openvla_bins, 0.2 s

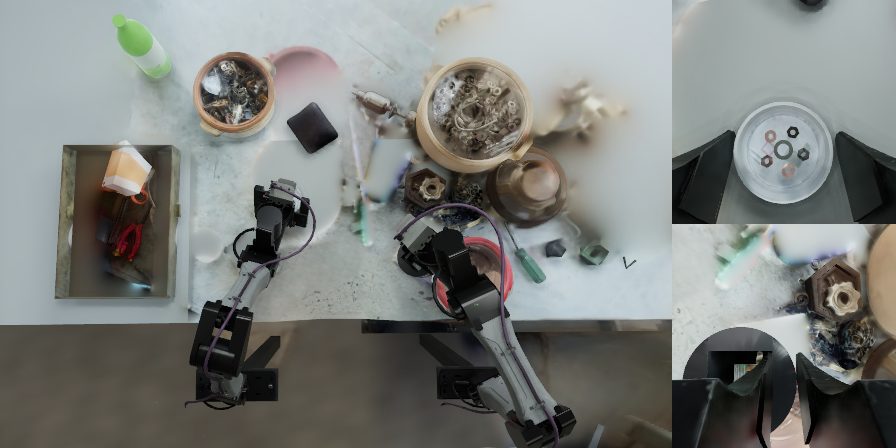R 191 39 1097, -37 -46 80, 65 -75 -13, 19. L -128 -72 1299, 22 -77 60, 97 25 -3, 87. Camera 1306, 0 -9 -100

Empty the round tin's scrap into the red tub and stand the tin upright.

146 131 117 127 153 123 0 128 128 128 128 128 128 255
